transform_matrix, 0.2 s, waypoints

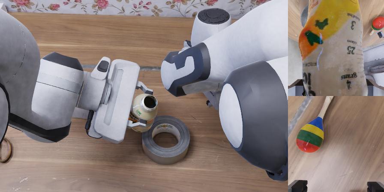R 602 -164 101, 2 -5 -100, -88 -48 1, 77. L 477 -5 193, -9 -95 -31, 96 -17 24, 66. Camera 26 -19 863, 59 2 -81, 4 -100 0
right matrix: 0.480 -0.877 0.020 0.602 -0.876 -0.480 -0.049 -0.164 0.053 0.006 -0.999 0.101; gripper: 0.077
left matrix: 0.282 0.956 -0.085 0.477 0.276 -0.166 -0.947 -0.005 -0.919 0.243 -0.311 0.193; gripper: 0.066

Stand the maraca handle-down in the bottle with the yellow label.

right matrix: 0.378 -0.926 0.014 0.630 -0.924 -0.378 -0.059 -0.172 0.060 0.010 -0.998 0.098; gripper: 0.078
left matrix: 0.227 0.973 -0.049 0.478 0.281 -0.113 -0.953 -0.024 -0.932 0.202 -0.299 0.189; gripper: 0.060
